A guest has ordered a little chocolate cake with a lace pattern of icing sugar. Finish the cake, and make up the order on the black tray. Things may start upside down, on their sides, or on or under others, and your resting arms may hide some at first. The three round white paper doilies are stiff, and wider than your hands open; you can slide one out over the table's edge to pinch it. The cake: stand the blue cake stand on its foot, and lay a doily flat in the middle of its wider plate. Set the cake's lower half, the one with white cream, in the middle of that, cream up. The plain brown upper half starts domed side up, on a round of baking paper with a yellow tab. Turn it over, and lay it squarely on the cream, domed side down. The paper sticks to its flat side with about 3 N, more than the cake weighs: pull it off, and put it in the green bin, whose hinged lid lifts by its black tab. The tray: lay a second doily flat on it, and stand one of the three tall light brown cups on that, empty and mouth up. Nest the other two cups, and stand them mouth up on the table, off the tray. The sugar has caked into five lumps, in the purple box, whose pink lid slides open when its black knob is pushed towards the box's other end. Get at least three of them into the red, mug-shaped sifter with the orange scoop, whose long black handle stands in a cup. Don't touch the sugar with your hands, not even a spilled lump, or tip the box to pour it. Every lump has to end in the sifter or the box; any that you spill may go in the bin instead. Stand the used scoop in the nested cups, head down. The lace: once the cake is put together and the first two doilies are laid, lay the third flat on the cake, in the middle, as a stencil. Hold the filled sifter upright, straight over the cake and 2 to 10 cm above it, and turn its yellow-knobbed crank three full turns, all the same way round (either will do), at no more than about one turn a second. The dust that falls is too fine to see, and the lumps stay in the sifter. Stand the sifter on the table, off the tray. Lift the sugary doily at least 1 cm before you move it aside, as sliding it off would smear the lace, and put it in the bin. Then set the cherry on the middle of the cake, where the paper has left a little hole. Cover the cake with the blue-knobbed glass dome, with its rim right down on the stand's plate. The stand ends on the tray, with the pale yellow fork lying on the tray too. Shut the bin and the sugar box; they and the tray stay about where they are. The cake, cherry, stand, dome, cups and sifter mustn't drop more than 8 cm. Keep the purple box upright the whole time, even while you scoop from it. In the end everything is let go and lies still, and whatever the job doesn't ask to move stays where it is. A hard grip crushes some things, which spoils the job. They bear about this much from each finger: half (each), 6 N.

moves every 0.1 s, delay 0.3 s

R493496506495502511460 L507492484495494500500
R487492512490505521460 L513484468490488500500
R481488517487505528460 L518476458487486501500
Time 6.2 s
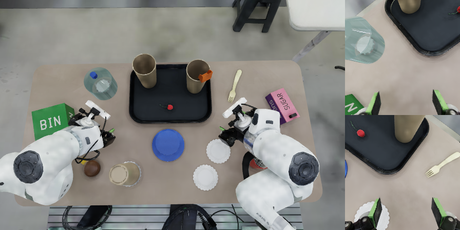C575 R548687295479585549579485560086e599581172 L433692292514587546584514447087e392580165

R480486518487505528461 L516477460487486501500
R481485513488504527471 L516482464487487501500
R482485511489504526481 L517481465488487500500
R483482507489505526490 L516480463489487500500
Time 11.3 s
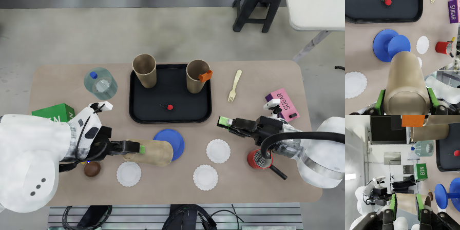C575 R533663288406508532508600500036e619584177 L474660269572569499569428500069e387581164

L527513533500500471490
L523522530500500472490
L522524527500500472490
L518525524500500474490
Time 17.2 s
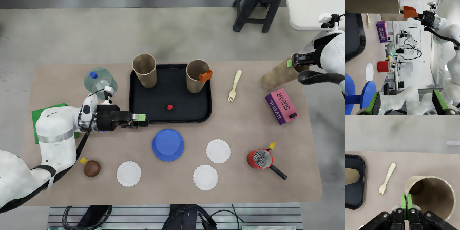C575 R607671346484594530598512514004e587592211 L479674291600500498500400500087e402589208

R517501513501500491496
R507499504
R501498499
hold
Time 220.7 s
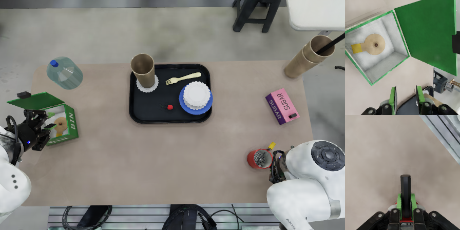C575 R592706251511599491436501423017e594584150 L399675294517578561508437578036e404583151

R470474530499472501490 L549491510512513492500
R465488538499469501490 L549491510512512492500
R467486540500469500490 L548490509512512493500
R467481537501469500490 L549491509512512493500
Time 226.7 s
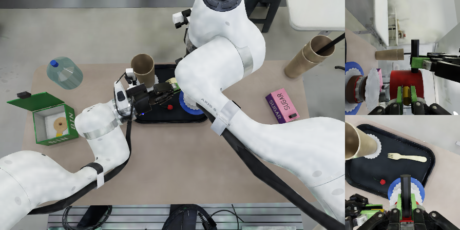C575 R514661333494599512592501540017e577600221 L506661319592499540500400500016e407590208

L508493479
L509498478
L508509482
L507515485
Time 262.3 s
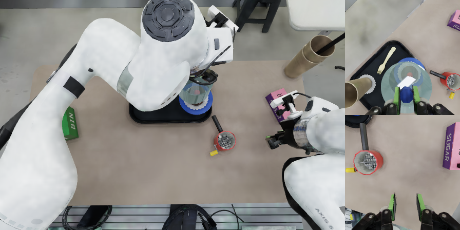C575 R580674277495599511592500540040e599583153 L519641319522594525575500434024e424600215

L497496501
hold
hold
hold
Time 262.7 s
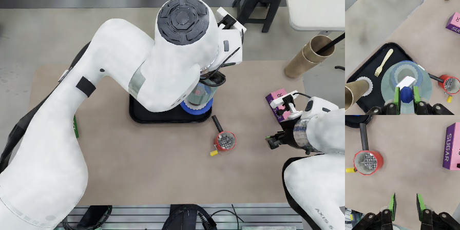C575 R580674277495599511592500540040e599583153 L520641320522594526576500435024e426602216

hold
hold
hold
hold
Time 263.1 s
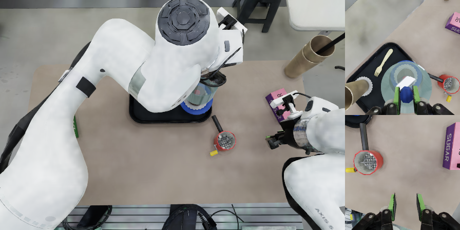C575 R580674277495599511592500540040e599583153 L520641320522594526576500435024e425602216

L500517500
L500534499
L500545500
L500540500
L499528500
L500524499
L500516499
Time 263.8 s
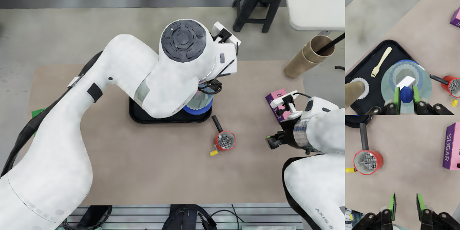C575 R580674277495599511592500540040e599583153 L520657320522594526576500435024e424601215

L500511500
L499504500
hold
hold
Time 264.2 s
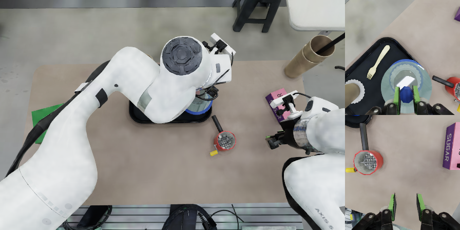C575 R580674277495599511592500540040e599583153 L521663319522594526576500435024e424600215

hold
hold
L499501500500500500540
L500501501500500500540
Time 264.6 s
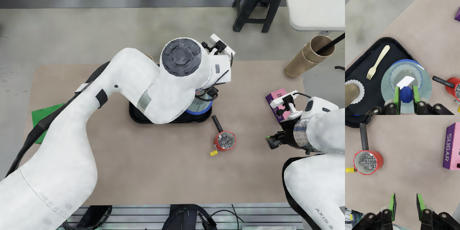C575 R580674277495599511592500540040e599583153 L520663319522594526576500435024e424600215

L500501501500500500540
L501501500500500500531
L499482498500500500522
L498464496500500500513
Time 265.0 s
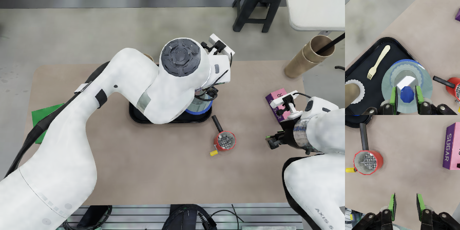C575 R580674277495599511592500540040e599583153 L520664319522594526576500435047e423600215

L484456481
L473464468
L471479466
L476484472
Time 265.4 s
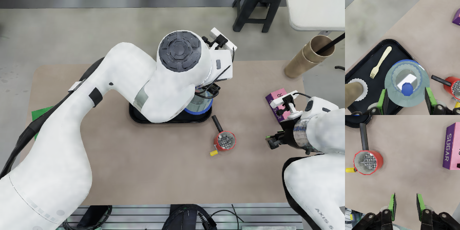C575 R580674277495599511592500540040e599583153 L517650315522594526576501435065e420595209

L490495487
L498500496
L502502502
hold
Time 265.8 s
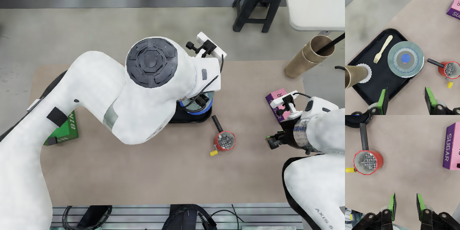C575 R580674277495599511592500540040e599583153 L509644306522594526576501435065e414589201

hold
hold
hold
hold
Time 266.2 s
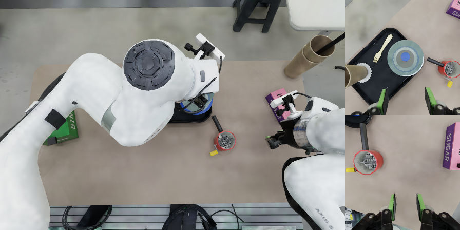C575 R580674277495599511592500540040e599583153 L509645306522594526576501435065e414588201

hold
hold
hold
hold
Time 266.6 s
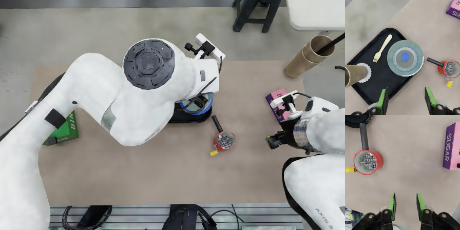C575 R580674277495599511592500540040e599583153 L509645306522594526576500435065e414588201

hold
hold
hold
hold
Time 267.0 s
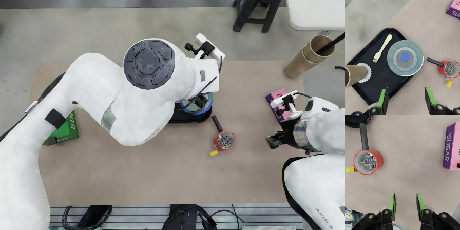C575 R580674277495599511592500540040e599583153 L509645306522594526576500435065e414588201

hold
hold
hold
hold
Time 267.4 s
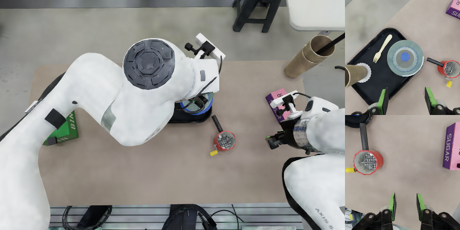C575 R580674277495599511592500540040e599583153 L509645306522594526576500435065e414588201

done
